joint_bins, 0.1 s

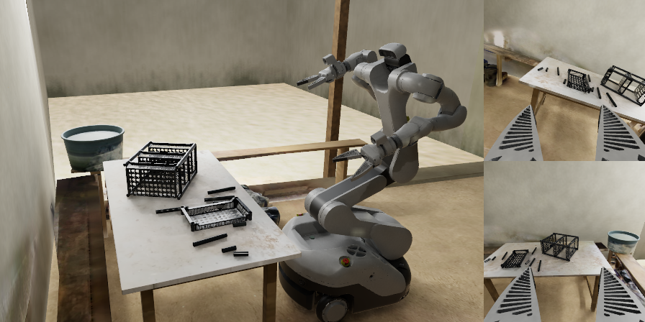R joints -118 -9 137 -167 140 -72 -2, 121 -327 432, 94 2 -34, 2 -100 -2, 119. L joints 140 -18 -10 -167 -17 32 -11, 214 261 189, 93 0 -37, 13 -94 31, 118. Base. Camera 1127 1698 828, -29 -89 -34, -95 31 0

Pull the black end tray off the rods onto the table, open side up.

128 128 128 128 128 128 128 253 128 128 128 128 128 128 128 251 132 129 127
